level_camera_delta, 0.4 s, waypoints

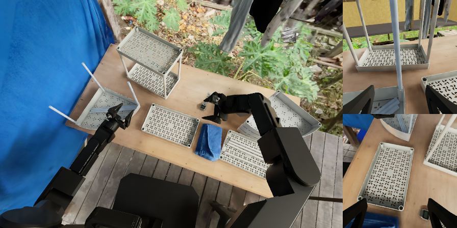R 143 786 302, -75 64 15, 15 -6 99, 77. L -228 886 345, 51 17 85, 85 5 -52, 64. Camera 1026, -1 94 34, 100 1 0

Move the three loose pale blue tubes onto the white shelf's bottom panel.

R558503477500495478491 L474493500490510518501
